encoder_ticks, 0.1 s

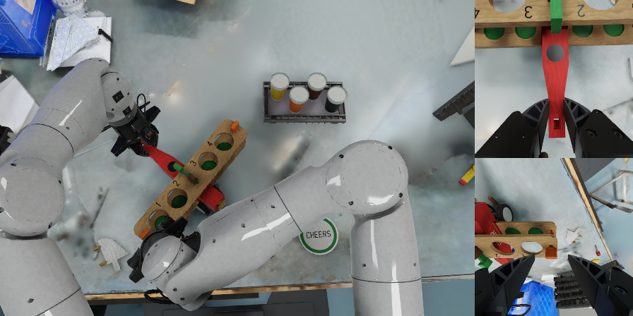R joints 12 -89 -10 -118 -29 -13 66, 253 189 188, 34 37 -87, -75 66 -1, 59. L joints -21 -67 59 -60 -48 -30 -65, 489 210 105, -17 -19 -97, -76 65 1, 24. Camera 120 6 1026, 34 -2 -94, -5 -100 0
2186,1040,1930,703,1720,1904,2801,59,1813,1288,2723,1365,1502,1703,1310,24

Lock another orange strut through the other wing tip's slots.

2186,1043,1933,701,1721,1904,2801,60,1813,1288,2723,1365,1502,1703,1310,0
